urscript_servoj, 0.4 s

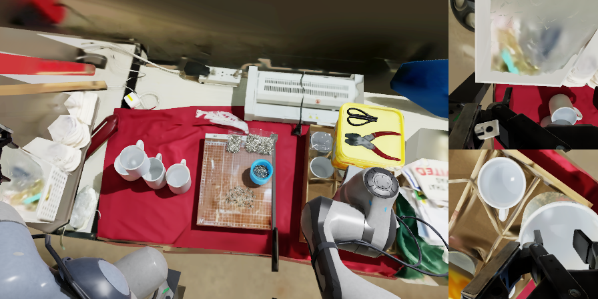R joints 0 -34 0 -162 0 128 -40, 332 -249 201, -1 0 -100, -65 76 1, 42. L joints 48 -23 10 -130 4 107 132, 219 622 350, 0 0 -100, 97 25 0, 88. Camera 70 6 1212, 35 9 -93, 25 -97 0
servoj([0.0075, -0.5871, -0.0074, -2.8210, -0.0014, 2.2321, -0.6967]) # right
rq_move(134) # right
servoj([0.8299, -0.4024, 0.1779, -2.2701, 0.0619, 1.8616, 2.3010]) # left
rq_move(0) # left

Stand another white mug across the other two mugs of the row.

servoj([0.0081, -0.6106, -0.0086, -2.8344, -0.0020, 2.2360, -0.6968]) # right
rq_move(71) # right
